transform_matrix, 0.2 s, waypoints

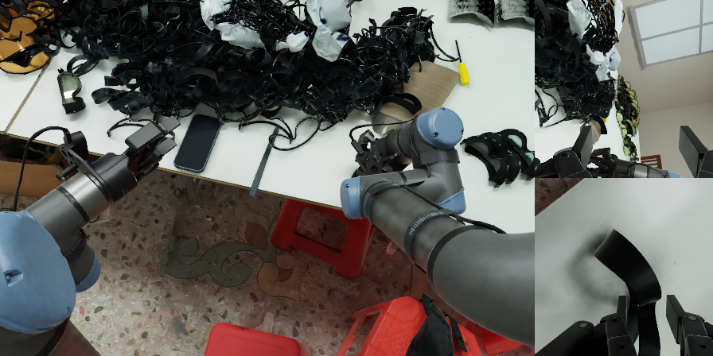R 651 -242 34, 27 26 -93, 67 64 37, 35. L 543 163 290, 79 -61 -11, -5 -25 97, 73. Camera 74 -30 997, 48 2 -88, 6 -100 1
right matrix: -0.695 0.668 0.267 0.651 0.719 0.645 0.259 -0.242 0.001 0.372 -0.928 0.034; gripper: 0.035
left matrix: 0.614 -0.053 0.788 0.543 0.756 -0.247 -0.606 0.163 0.227 0.968 -0.112 0.290; gripper: 0.073

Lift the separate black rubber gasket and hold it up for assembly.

right matrix: -0.695 0.668 0.266 0.652 0.719 0.645 0.259 -0.241 0.002 0.371 -0.929 0.032; gripper: 0.036
left matrix: 0.613 -0.053 0.788 0.543 0.757 -0.246 -0.605 0.163 0.226 0.968 -0.111 0.290
